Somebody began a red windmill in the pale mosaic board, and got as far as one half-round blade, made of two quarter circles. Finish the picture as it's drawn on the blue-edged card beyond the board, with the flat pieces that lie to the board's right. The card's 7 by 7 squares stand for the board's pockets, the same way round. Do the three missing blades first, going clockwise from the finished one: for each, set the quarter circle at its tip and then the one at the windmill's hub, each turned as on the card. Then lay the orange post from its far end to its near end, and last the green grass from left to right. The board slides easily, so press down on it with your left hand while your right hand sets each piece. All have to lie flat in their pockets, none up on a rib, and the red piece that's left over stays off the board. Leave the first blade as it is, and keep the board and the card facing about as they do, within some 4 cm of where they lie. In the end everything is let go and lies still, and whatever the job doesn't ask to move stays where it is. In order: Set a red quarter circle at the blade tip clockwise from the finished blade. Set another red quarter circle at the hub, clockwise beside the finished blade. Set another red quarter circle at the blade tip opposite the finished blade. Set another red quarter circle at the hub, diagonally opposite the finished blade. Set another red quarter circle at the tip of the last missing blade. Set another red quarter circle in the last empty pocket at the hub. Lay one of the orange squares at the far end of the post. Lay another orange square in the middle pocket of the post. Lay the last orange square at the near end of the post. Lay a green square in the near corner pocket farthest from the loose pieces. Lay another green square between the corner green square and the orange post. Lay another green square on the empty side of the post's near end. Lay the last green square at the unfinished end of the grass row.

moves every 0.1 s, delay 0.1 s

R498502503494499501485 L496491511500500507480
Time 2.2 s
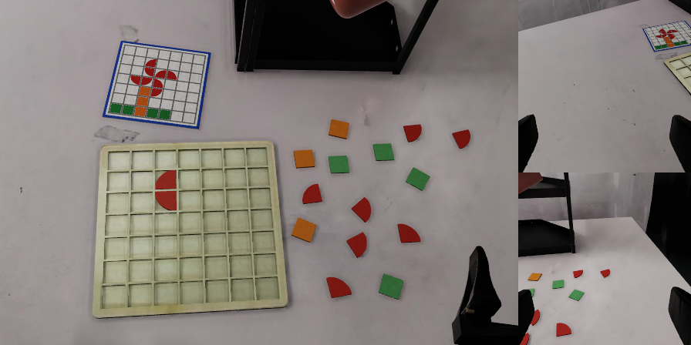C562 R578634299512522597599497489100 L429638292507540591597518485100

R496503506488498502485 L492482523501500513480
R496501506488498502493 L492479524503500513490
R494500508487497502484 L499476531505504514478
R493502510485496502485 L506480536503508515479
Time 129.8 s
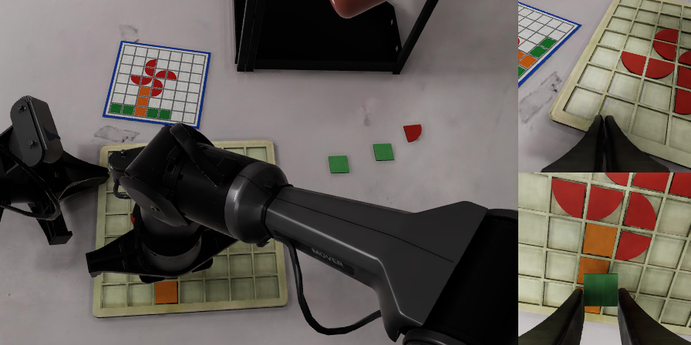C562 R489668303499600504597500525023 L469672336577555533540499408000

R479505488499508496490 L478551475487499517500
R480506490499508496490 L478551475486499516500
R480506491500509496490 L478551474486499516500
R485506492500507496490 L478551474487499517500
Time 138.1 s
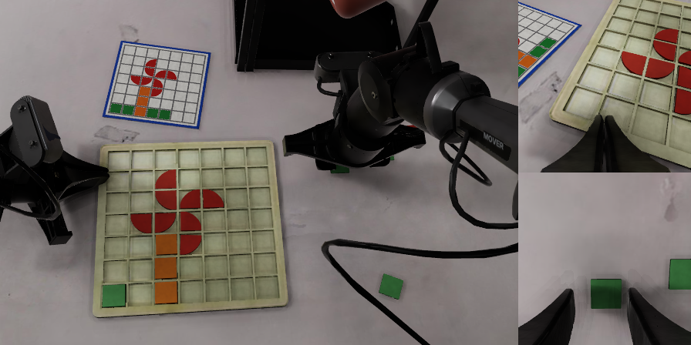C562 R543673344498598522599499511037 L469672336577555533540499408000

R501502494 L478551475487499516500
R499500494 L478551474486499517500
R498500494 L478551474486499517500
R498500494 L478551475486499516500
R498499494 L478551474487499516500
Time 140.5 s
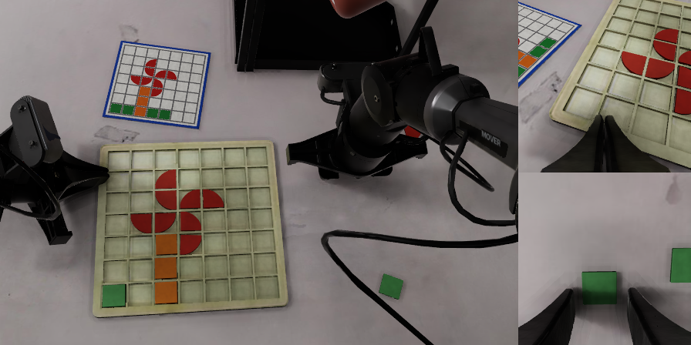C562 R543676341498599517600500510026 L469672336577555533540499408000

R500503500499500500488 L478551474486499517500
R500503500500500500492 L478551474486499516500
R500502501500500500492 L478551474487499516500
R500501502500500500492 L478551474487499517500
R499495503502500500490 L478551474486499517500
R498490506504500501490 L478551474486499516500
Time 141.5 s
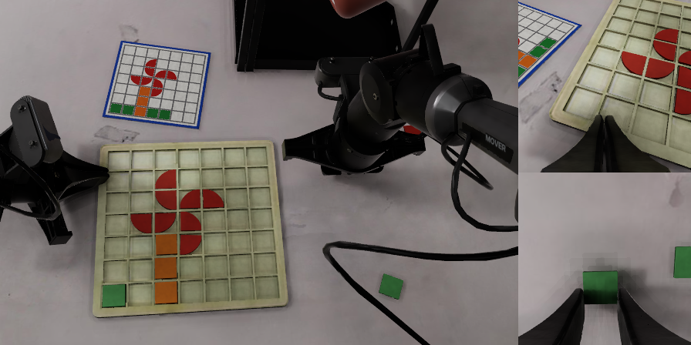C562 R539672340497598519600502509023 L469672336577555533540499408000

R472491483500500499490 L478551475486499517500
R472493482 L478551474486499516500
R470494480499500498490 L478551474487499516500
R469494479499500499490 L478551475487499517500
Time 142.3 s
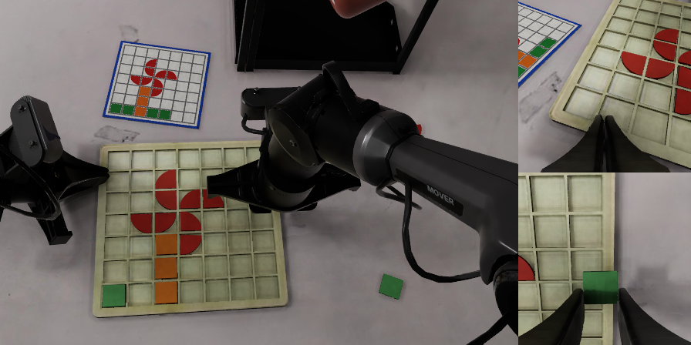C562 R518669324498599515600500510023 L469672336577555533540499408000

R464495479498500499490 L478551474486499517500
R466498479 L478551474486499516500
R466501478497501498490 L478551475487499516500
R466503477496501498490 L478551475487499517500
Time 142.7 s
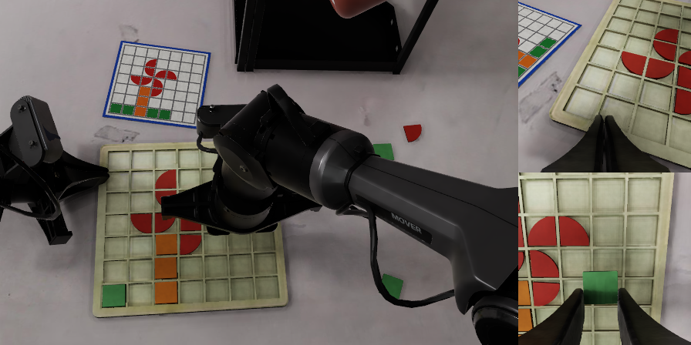C562 R507667316499599512600500510023 L469672336577555533540499408000

R467503478496501498490 L478551474486499517500
R467504476496501498490 L478552474486499516500
R466505474496501497490 L478551474486499516500
R467506475496501497490 L478551474487499517500
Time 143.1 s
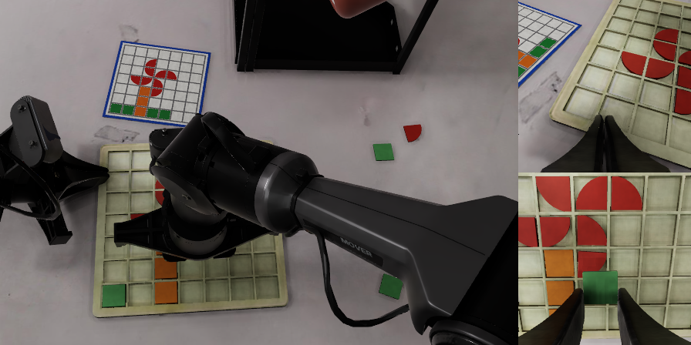C562 R496667308501600509599498510023 L469672336577555533540499408000

R470507477496501497490 L478551474487499517500
R475507480496501497490 L478551474486499517500
R479507484496501497490 L478551474486499516500
R485506489497501498490 L478551475486499516500
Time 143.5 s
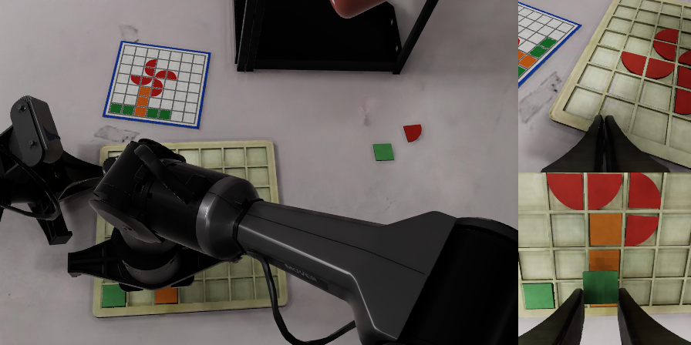C562 R488669301504600505599495510023 L469672336577555533540499408000

R488507490498501498490 L478551475487499517500
R490507491 L478551474487499517500
R491507492498501498490 L478551474486499517500
R492506494 L478551474486499516500
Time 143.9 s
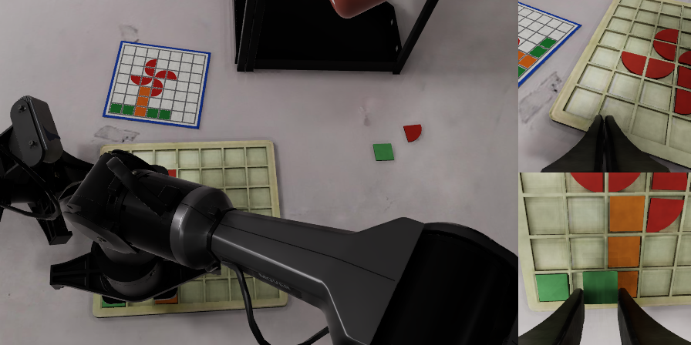C562 R485670298506600503599494510023 L469672336577555533540499408000

R495507496498501498490 L478551475487499516500
R498509497 L478551475487499517500
R500510498499501497490 L478551474486499517500
R500510498 L478551474486499516500
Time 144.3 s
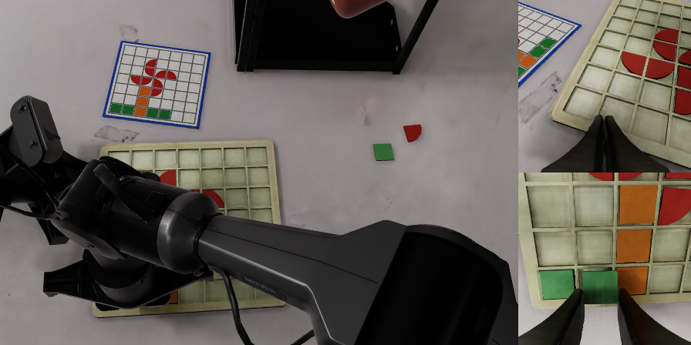C562 R484672297508600501599492510023 L469672336577555533540499408000

R499508498 L478551474486499517500
R498505499 L478551474486499517500
R498504499 L478551474486499516500
R498503499 L478551474486499516500
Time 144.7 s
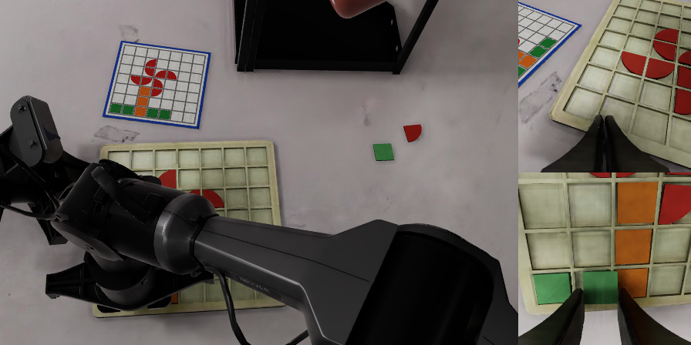C562 R484673297509600501599491509023 L469672336577555533540499408000

R498503499 L478551475487499517500
R498503499 L478551474487499517500
R499503500 L478551474486499517500
R500503500 L478551474486499517500
R500503500 L478551474486499516500
R500503500 L478551475486499516500
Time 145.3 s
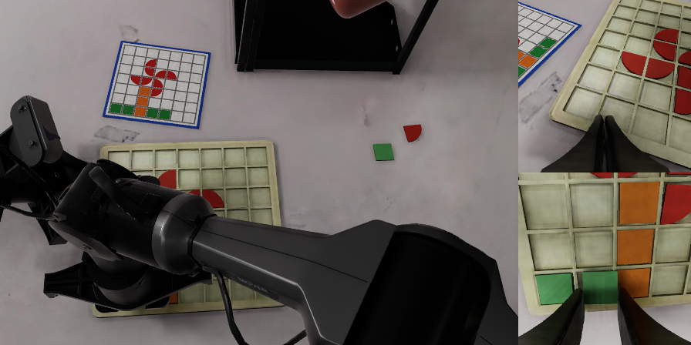C562 R484673297509600501599491508023 L469672336577555533540499408000

R500503500 L478551475487499517500
R501502500 L478551474487499517500
R501502500 L478551474486499517500
R501502500 L478551474486499517500
R501502500 L478551474486499516500
R501502500 L478551474486499516500
L478551475487499517500
R499501500499499500490 L478551474486499517500
R497500500499498500490 L478551474486499517500
R494500501500498501490 L478551474486499516500
R491500501501499502490 L478551474487499516500
R492500501 L478551475487499517500
R492499502501499503490 L478551474486499517500
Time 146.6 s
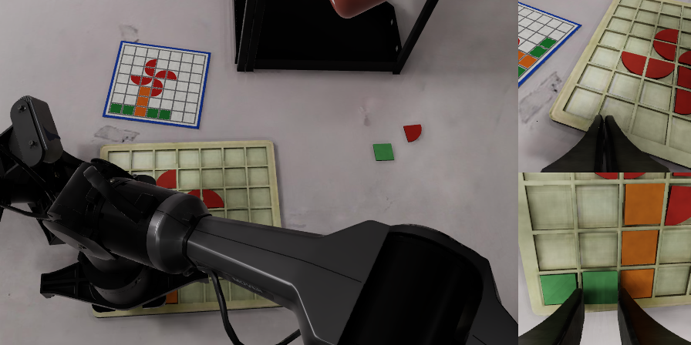C562 R483673297509600501599491509023 L469672336577555533540499408000

R491498503501500504490 L478551474486499516500
R491497505502500505490 L478551474486499516500
R490497508503500505490 L478551474487499517500
R491497507502500505490 L478551474486499517500
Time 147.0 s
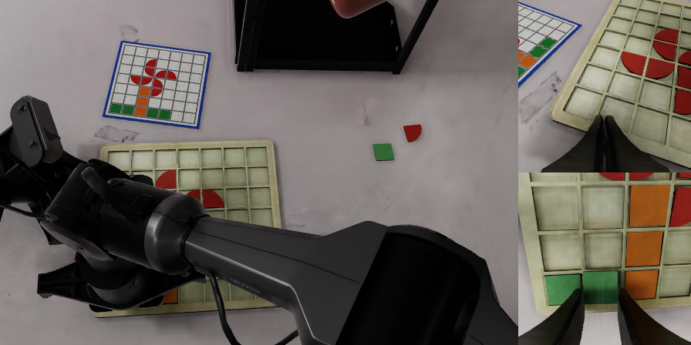C562 R482673297508600502599492510023 L469672336577555533540499408000

R493497505502500504490 L478551474486499517500
R493497505502500503490 L478551474486499516500
R493497504502500503490 L478551475487499516500
R494497505502500503490 L478551475487499517500
R494497505501500503490 L478551474486499517500
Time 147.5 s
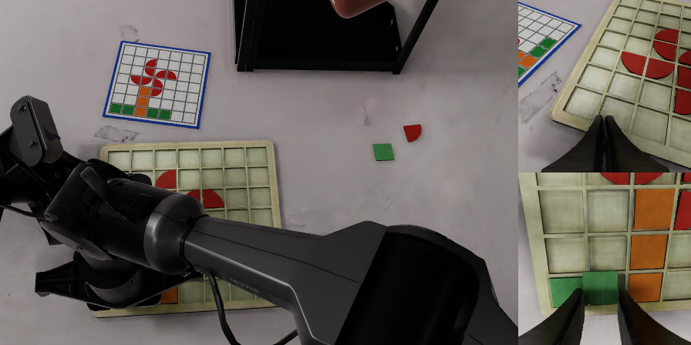C562 R481673298507600502599493510023 L469672336577555533540499408000

R495497504 L478551474486499516500
R497497501 L478551474486499516500
R499497500 L478551474487499517500
R500497500 L478551474487499517500
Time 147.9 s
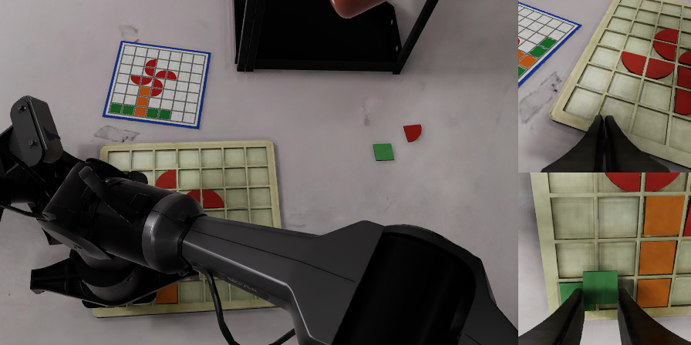C562 R480673298505600503599495510023 L469672336577555533540499408000

R500497499 L478551474486499517500
R500497500 L478551474486499516500
R500497500 L478551474486499516500
R500497500 L478551474486499517500
R500498500 L478551474487499517500
R500498500 L478551474486499516500
L478551474486499517500
L478551475487499517500
L478551475486499516500
R500496499 L478551474486499517500
R501494498500500499490 L478551475487499517500
R505495496 L478551475486499517500
R508496494499500498490 L478551474486499517500
R511498492 L478551474486499516500
R512500491497500497490 L478551474486499517500
R512501491497500497490 L478551475487499517500
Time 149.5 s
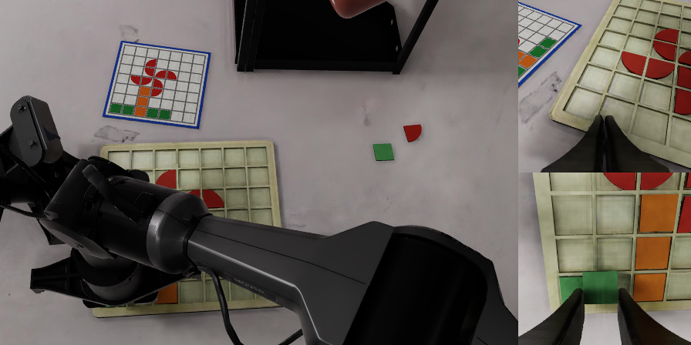C562 R481672297505600503599495510023 L469672336577555533540499408000

R509501493 L478551474486499516500
R508500495 L478551474486499517500
R506501496 L478551475487499517500
R506503496 L478551475486499517500
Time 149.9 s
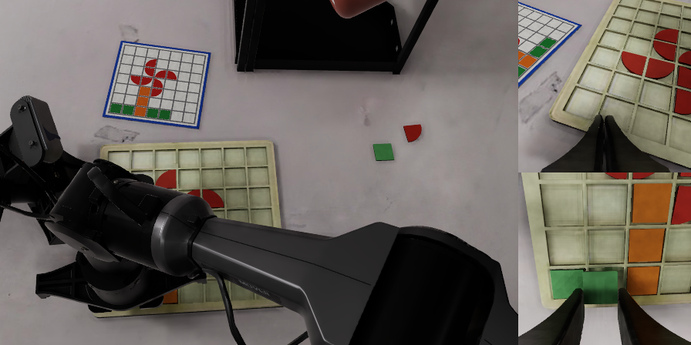C562 R482672296506600502599494510023 L469672336577555533540499408000

R507505496499500497490 L478551474486499517500
R507505497499500497490 L478551475487499516500
R506504497 L478551475487499517500
R505504497 L478551474486499517500
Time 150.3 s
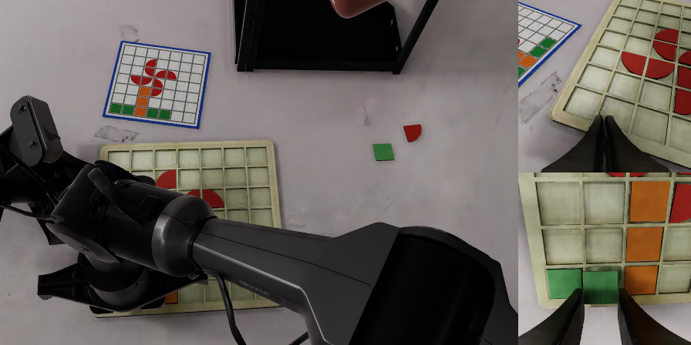C562 R483672296506600501599494510023 L469672336577555533540499408000

R505504497 L478551474486499516500
R505504497 L478551474486499517500
R505504497 L478551475487499517500
R505504497 L478551474486499516500
R504503498 L478551474486499517500
R502502498 L478551474487499517500
L478551474487499517500
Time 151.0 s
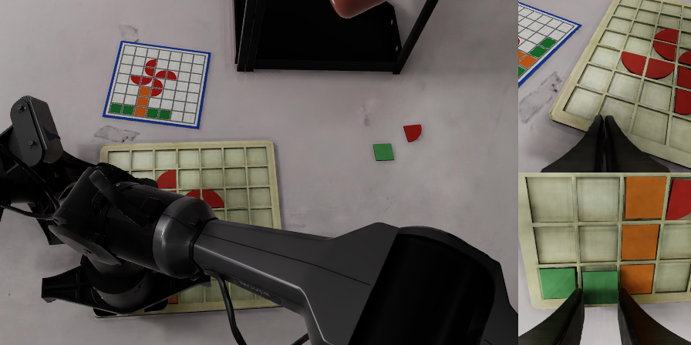C562 R484673296507600501599492510023 L469672336577555533540499408000

L478551474486499517500
L478551474486499516500
L478551475487499517500
R501503500 L478551474487499517500
R502505500499500499490 L478551474486499517500
R501505500 L478551474486499517500
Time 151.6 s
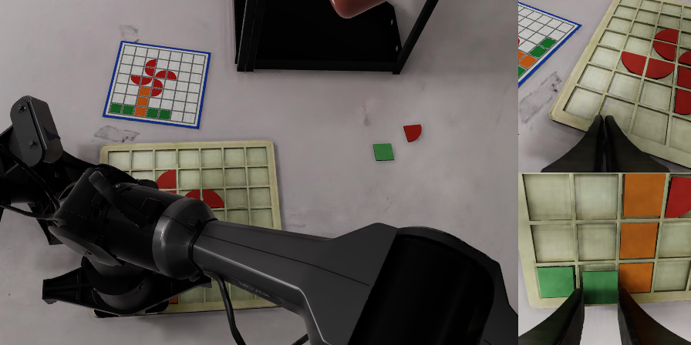C562 R484673295508600500599492510023 L469672336577555533540499408000

R499503502 L478551474486499517500
R496502504500501501490 L478551475486499516500
R493501505500501502490 L478551475487499516500
R494501505 L478551474487499517500
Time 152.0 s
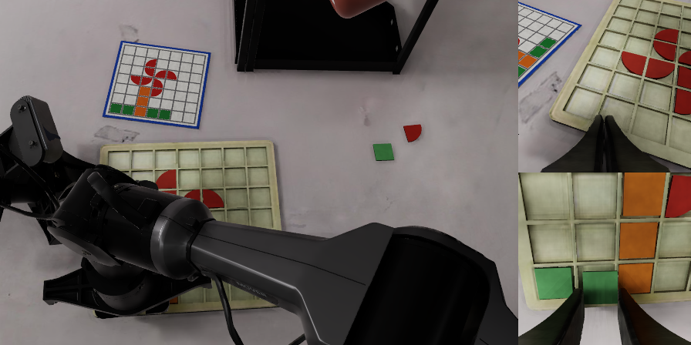C562 R484673295509600500599491510023 L469672336577555533540499408000

R493500506501501503490 L478551474486499517500
R492499508502501504490 L478551474486499516500
R492499508503501504490 L478551474487499517500
R491498510503501504490 L478551475487499517500
R491497512504501505490 L478551474486499517500
R492497512503500504490 L478551474486499516500
R492497511503500504490 L478552474486499517500
R491497511503500504490 L478551475487499517500
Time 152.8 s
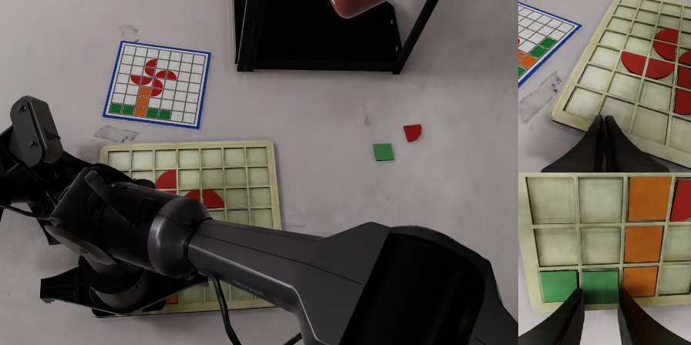C562 R483674296508600500599492510023 L469672336577555533540499408000

R492497510503501504490 L478551474487499517500
R492497510503501504490 L478551474486499517500
R492497510503501504490 L478551474486499517500
R492497509503500504490 L478551474486499517500
R492498508503500504490 L478551474486499517500
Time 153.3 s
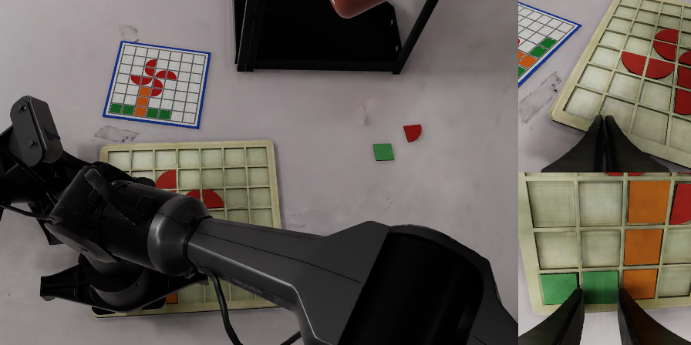C562 R483674296508600501599492510023 L469672336577555533540499408000

R495499502500500502490 L478551474486499517500
R497500497499500501490 L478551475486499517500
R499501494498500500490 L478551474486499517500
R500501493497500499490 L478551474486499516500
R498501496498500500490 L478551474487499516500
R497500499500500501490 L478551475487499517500
R496500501 L478551474486499517500
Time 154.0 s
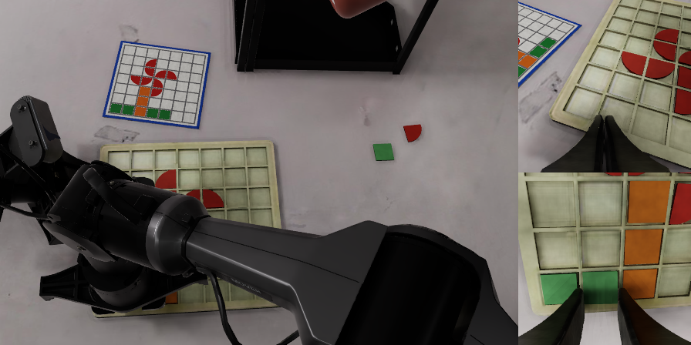C562 R483674296509600500599491510023 L469672336577555533540499408000

R496499504501500503490 L478551474486499516500
R495498506502500503490 L478551474487499517500
R495498507502500503490 L478551474487499517500
R495498506502500503490 L478551474486499517500
R495498506502500503490 L478551474486499516500
R495498506502500503490 L478551474486499517500
R495498506502500503490 L478551474487499517500
R495498506502500503490 L478551474487499516500
R495499506502500503490 L478551474487499517500
R495498506502500503490 L478551474486499517500
R495498506502500503490 L478552474486499516500
R499499499500500501490 L478551474486499516500
R502499494498500499490 L478551474486499517500
R504499491496500498490 L478551474486499517500
R505499491497500498490 L478551474486499516500
R503498495 L478551474486499516500
R502497498499500499490 L478551474486499517500
R501497501500500500490 L478551474486499517500
R500497503 L478551474486499516500
R500496505501500501490 L478551474486499516500
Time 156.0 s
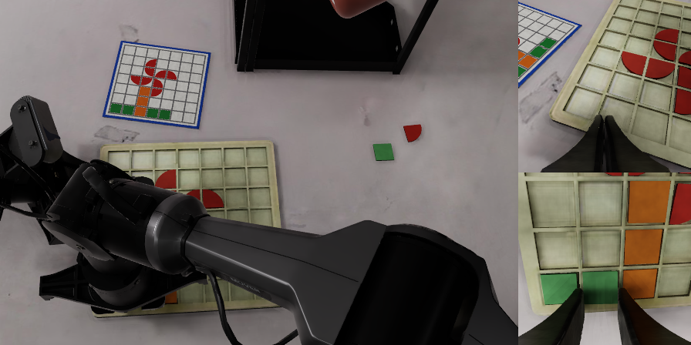C562 R483673296509600500599491510023 L469672336577555533540499408000

R500496507502500501490 L478551474486499517500
R500496507 L478551474486499517500
R500496507 L478551474486499516500
R500496507 L478551474486499516500
R500496507 L478551474486499517500
R500496506 L478551474486499517500
R500496506 L478551474486499516500
R500496506 L478551474486499516500
R500496506 L478551474486499517500
R499498498499500501490 L478551474486499517500
R499500492497500500490 L478551474486499516500
R499501488496500499490 L478551474486499516500
R499500488496500499490 L478551474486499517500
R498500493498500500490 L478551474486499517500
R497499496499500501490 L478551474486499516500
R496499498500500502490 L478551474486499516500
R496499498 L478551474486499517500
R496498501 L478551474486499517500
R495498504501500503490 L478551474486499516500
R495497506502500503490 L478551474486499516500
R495497507502501503490 L478551474486499517500
R495497506502501503490 L478551474486499517500
R495497506502501503490 L478551474486499516500
R495497506502501503490 L478551474486499516500
R495497506502500503490 L478551474486499517500
R495497506502500503490 L478551474486499517500
R495497506502501503490 L478551474486499516500
R495497506502501503490 L478551474486499516500
R495497506502501503490 L478551474486499517500
R496499497499500501490 L478551474486499517500
R497500489497500500490 L478551474486499516500
R497501485495500500490 L478551474486499516500
R497501485495500500490 L478551474486499517500
R496500490497500500490 L479551474486499517500
R495500494499500501490 L478551474486499516500
R495499497 L478551474486499516500
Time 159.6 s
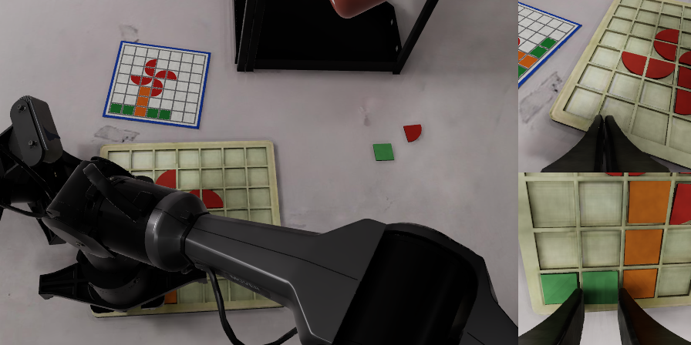C562 R483673296509600499599491510023 L469672336576555533540499408000

R495499497 L478551474486499517500
R494499499500500502490 L478551474486499517500
R494498502501500503490 L478551474486499516500
R493498504502500503490 L478551474486499516500
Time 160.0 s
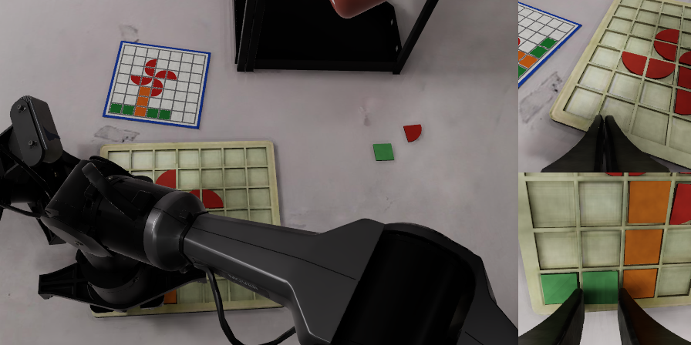C562 R483673296509600499599491510023 L469672336576555533540499408000

R493497506503500504490 L478551474486499517500
R493497506503500504490 L479551474486499516500
R493497506502500504490 L478551474486499516500
R493497506502500504490 L478551474486499517500
R493497506503500504490 L479551474486499516500
R493497506503500504490 L478551474486499516500
R493498506502500504490 L478551474486499517500
R493497506502500504490 L478551474486499517500
R493497506502500503490 L478551474486499516500
R496498497500500501490 L478551474486499516500
R498499490497500500490 L479551474486499516500
R499499487496500499490 L479551474486499516500
R498498492498500500490 L478551474486499517500
R497497497499500501490 L479551474486499517500
R496497499500500502490 L479551474486499516500
R496497499 L478552474486499516500
R496497502501500502490 L479551474486499516500
R495496504 L479551474486499516500
R495495507503500503490 L479551474486499516500
R495495509503500503490 L479551474486499516500
R495495509503500503490 L478551474486499516500
R495495509503500503490 L479551474486499517500
R495495509503500503490 L479551474486499517500
R495495509503500503490 L478551474486499516500
R495495509503500503490 L479551474486499516500
R495495508503500503490 L479551474486499516500
R495495508503500503490 L479551474486499516500
R495495508503500503490 L478551474486499516500
R498495503501500501490 L479551474486499516500
R500495497500500499490 L479551474486499516500
R500490498 L479551474486499516500
R500486499 L479551474486499516500
R508485506502499501490 L479551474486499516500
R519487510503499501490 L479551474486499516500
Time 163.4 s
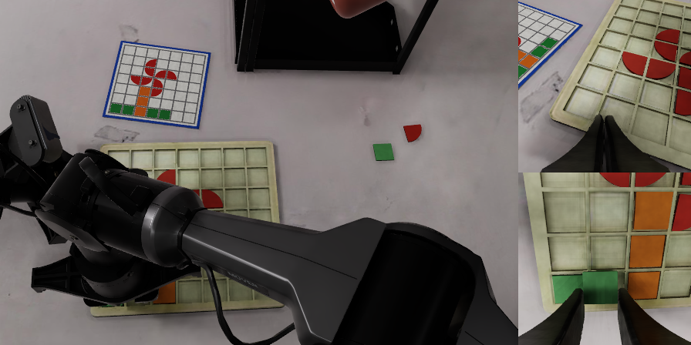C562 R481670299506600501599494510023 L469672336576555533540499408000

R531490515503499501490 L479551474486499516500
R539493517503499500490 L479551473486499516500
R534496511 L479551474486499516500
R535498511502499499490 L479551473486499516500
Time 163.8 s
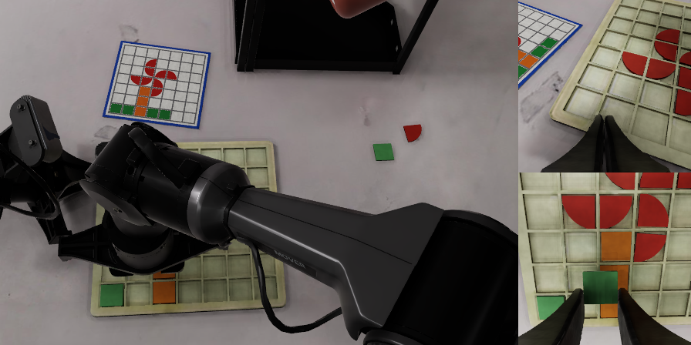C562 R489667307501600507600498509023 L469672336576555533540499408000

R537499513502499499490 L479551473486499516500
R538499514502499499490 L479551474486499516500
R539500515502499498490 L479551474486499517500
R540501515501498498490 L479551473486499517500
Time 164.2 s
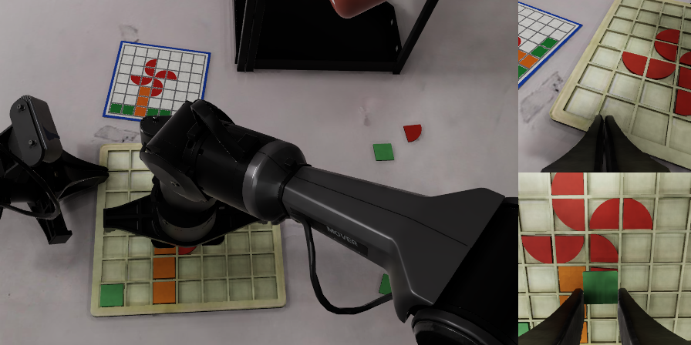C562 R498666316498599513600500509023 L469672336576555533540499408000

R539502513501498498490 L479551473486499516500
R540503514501498499490 L479551474486499516500
R540504514501499499490 L479551473486499517500
R537505513 L479551473486499516500
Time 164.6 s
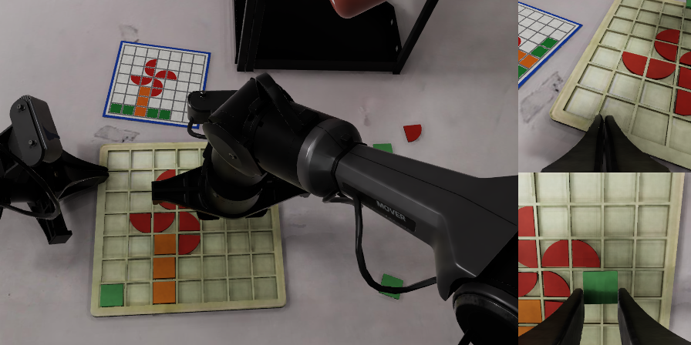C562 R509666325497598517600502510023 L469672336576555533540499408000

R537506512500499498490 L479551474486499516500
R538507511 L479551474486499517500
R537508510499499498490 L479551473486499517500
R536510509 L479551473486499516500
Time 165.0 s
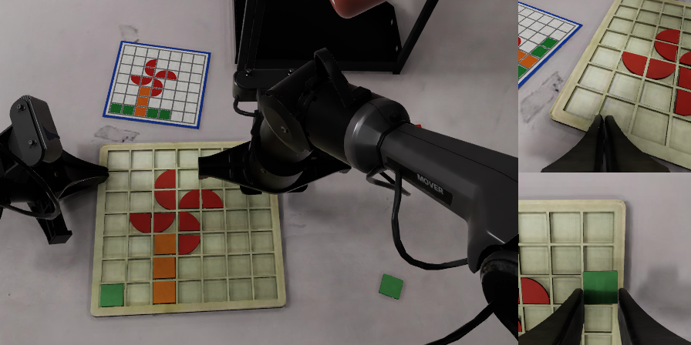C562 R521668334497598521599501510023 L469672336576555533540499408000

R532512506498499499490 L479551474486499516500
R524512501497499499490 L479551474486499517500
R519515496495499499490 L479551474486499516500
R516517493494500499490 L478551474486499516500
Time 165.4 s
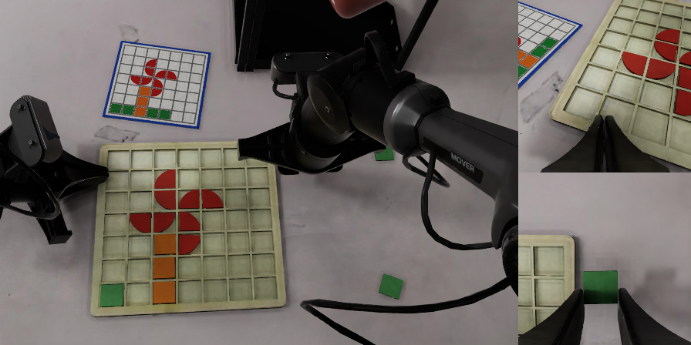C562 R529669341496597525599501511023 L469672336576555533540499408000

R511516489494500499490 L479551474486499517500
R507516485493500499490 L479551474486499516500
R503516483492500498490 L478551474486499516500
R502515482492500498490 L479551474486499516500
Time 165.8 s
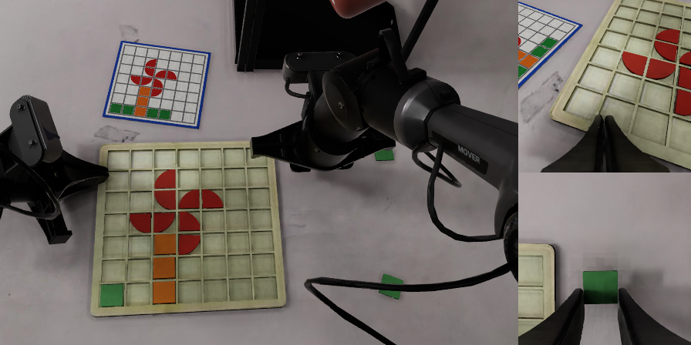C562 R532671342496597524599501512023 L469672336576555533540499408000

R501514482492501498490 L479551474486499516500
R501511483493501499516 L479551474486499516500
R501510484493501499516 L479551473486499516500
R501509484493501499510 L479551474486499516500
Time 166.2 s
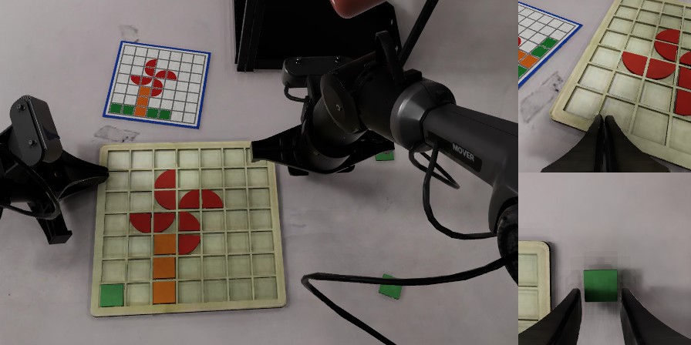C562 R532672341497597523599501512037 L469672336576555533540499408000

R501509484494501499500 L479551473486499516500
R501508484494501499500 L479551473486499516500
R501508484494501499500 L479551473486499516500
R500507486494500499500 L479551474486499517500
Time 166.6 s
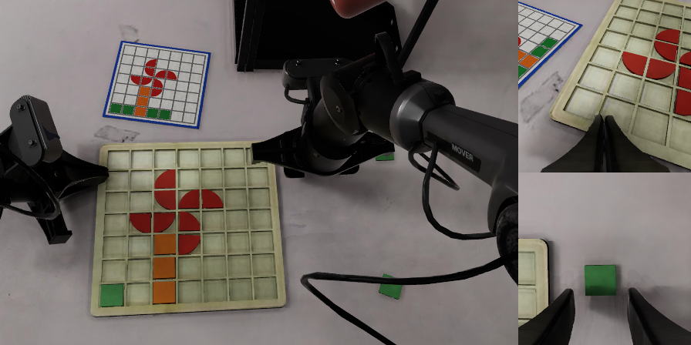C562 R532673340497598522599501511038 L469672336576555533540499408000

R500505489495500499500 L479551473486499516500
R499499493498500500500 L479551474486499516500
R498494497 L479552473486499517500
R498489501502499501500 L479551474486499516500
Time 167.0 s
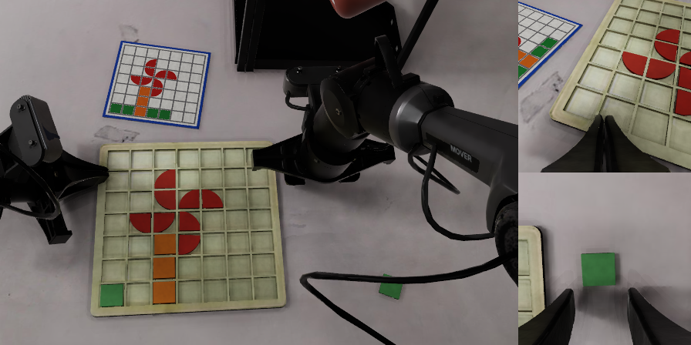C562 R533675338497598518599501510038 L469672336576555533540499408000

R497485503504499501500 L479551473486499516500
R497485504504499501500 L479551474486499516500
R498489503503499501500 L479551473486499517500
R498492502 L479551473486499516500
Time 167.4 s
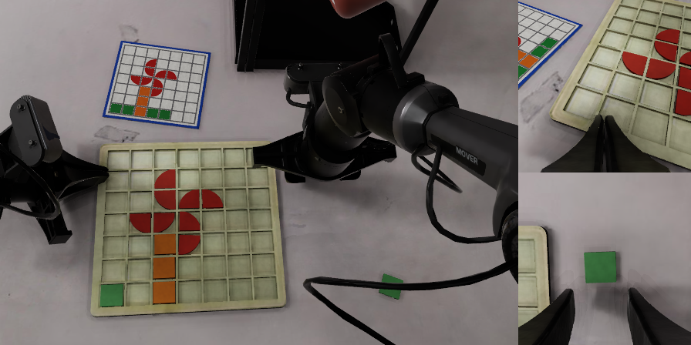C562 R532672338497598520599501510038 L469672336576555533540499408000

R498493502 L479552473486499516500
R499493502 L479551474486499517500
R499493502 L479551474486499517500
R499495502 L479551473486499516500
R499497501 L479551473486499516500
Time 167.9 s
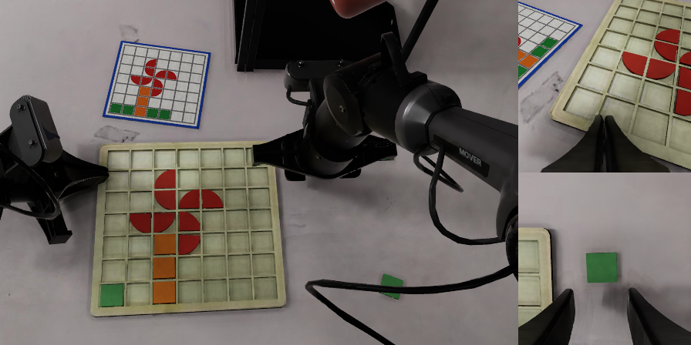C562 R532671339496598521599502511038 L469672336576555533540499408000

L479551474486499516500
L479551474486499516500
L479551473486499517500
L479551474486499516500
R500502503 L479551474486499516500
R500503505499499500500 L479551474486499517500
R499505507 L479551473486499516500
R499507508498499499500 L479551474486499516500
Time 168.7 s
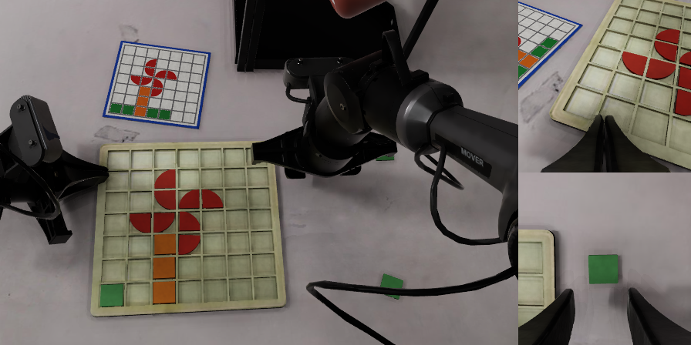C562 R532670340496598521599502513038 L469672336576555533540499408000

R500510507 L479551473486499516500
R501510506 L479551473486499517500
R502508504 L479551474486499517500
R503506502 L479551474486499516500
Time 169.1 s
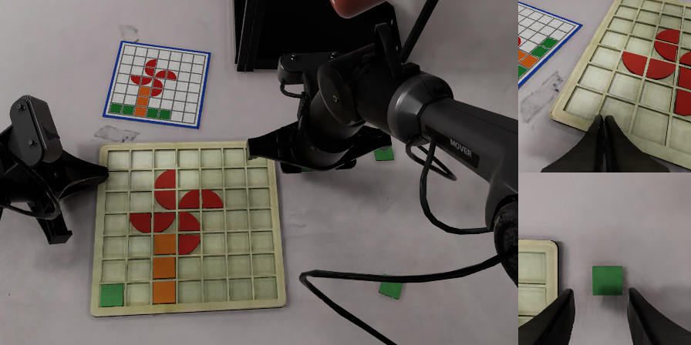C562 R531672341496598521599501514038 L469672336576555533540499408000

R503505502 L479551473486499516500
R503505502 L479551473486499516500
R503504501 L479551473486499516500
R502502501 L479551473486499517500
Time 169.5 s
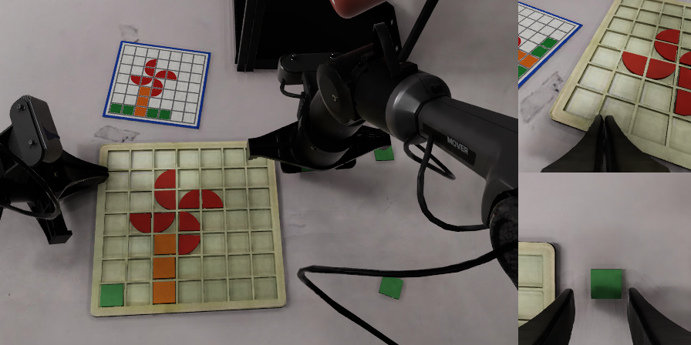C562 R531673342496598520599501513038 L469672336576555533540499408000

R501501500 L479551474486499517500
L479551474486499516500
L479551474486499516500
L479551473486499516500
R500503501 L479551473486499516500
R500505503 L479551474486499516500
R501505502499501500500 L479551474486499517500
R500504501 L479551473486499517500
